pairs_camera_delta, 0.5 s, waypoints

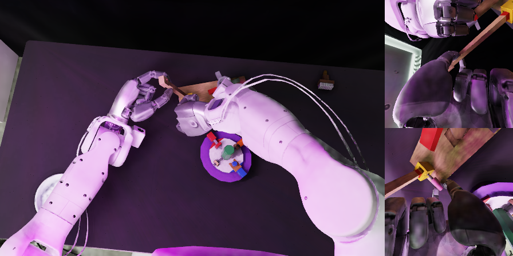R -1 -35 943, -8 -26 96, 99 -16 4, 13, tips -43 -85 195, -41 -106 196, -24 -78 97, -4 -79 90, 16 -86 80. L -56 -105 836, 96 -23 15, -26 -92 30, 9, tips -39 91 190, -40 108 191, -24 82 99, -5 83 92, 16 87 82. Camera 953, 0 -26 -97

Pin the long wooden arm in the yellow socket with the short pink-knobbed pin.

R: position x=-1 y=-2 z=+1 rotation rx=+0.0 ry=+0.1 rz=+0.0 grip=-13 thumb thumb_x=+0 thumb_y=+0 thumb_z=+0 | L: position x=+0 y=+0 z=+0 grip=-9 thumb thumb_x=+0 thumb_y=+0 thumb_z=+0 index index_x=+0 index_y=+0 index_z=+0 middle middle_x=+0 middle_y=+0 middle_z=+0 ring ring_x=+0 ring_y=+0 ring_z=+0
